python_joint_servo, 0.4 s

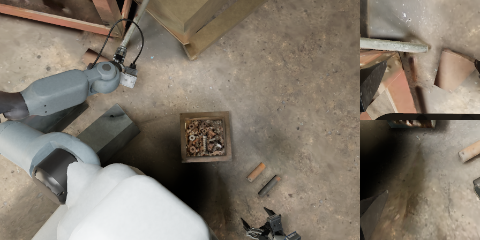R joints -50 10 -48 96 47 11 -26, 208 -267 142, 17 65 -74, 84 -49 -24, 100. L joints 87 -28 -18 -107 29 43 37, 342 480 166, 38 30 -88, -86 -24 -45, 101. Camera 130 13 1455, 14 11 -98, 63 -78 0
right.servo_j([-0.866, 0.175, -0.838, 1.672, 0.819, 0.196, -0.450])
right.gripper.move(0.100)
left.servo_j([1.512, -0.488, -0.320, -1.862, 0.503, 0.752, 0.650])
left.gripper.move(0.101)

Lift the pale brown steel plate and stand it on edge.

right.servo_j([-0.909, 0.192, -0.865, 1.584, 0.690, 0.459, -0.475])
right.gripper.move(0.101)
left.servo_j([1.298, -0.502, -0.121, -1.718, 0.684, 0.715, 0.873])
